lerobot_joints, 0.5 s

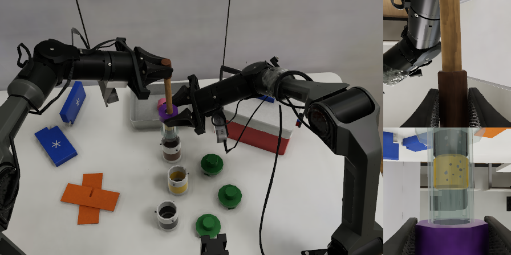R joints 21 117 -78 77 58 62, 361 25 189, 1 90 -44, -100 0 -1, 46. L joints -15 93 -79 -67 58 -95, 353 32 352, 25 -89 -39, 96 28 -2, 20. Camera -211 34 919, 58 -6 -81, -10 -99 0
{"right_j1.pos": 21.3, "right_j2.pos": 116.9, "right_j3.pos": -77.6, "right_j4.pos": 77.1, "right_j5.pos": 57.7, "right_j6.pos": 62.2, "right_grip.pos": 46, "left_j1.pos": -14.6, "left_j2.pos": 92.6, "left_j3.pos": -78.6, "left_j4.pos": -67.2, "left_j5.pos": 57.7, "left_j6.pos": -95.1, "left_grip.pos": 20}

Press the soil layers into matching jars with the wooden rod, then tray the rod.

{"right_j1.pos": 21.2, "right_j2.pos": 118.3, "right_j3.pos": -76.0, "right_j4.pos": 78.5, "right_j5.pos": 57.0, "right_j6.pos": 59.1, "right_grip.pos": 0, "left_j1.pos": -14.7, "left_j2.pos": 92.5, "left_j3.pos": -75.8, "left_j4.pos": -69.1, "left_j5.pos": 55.2, "left_j6.pos": -91.1, "left_grip.pos": 0}
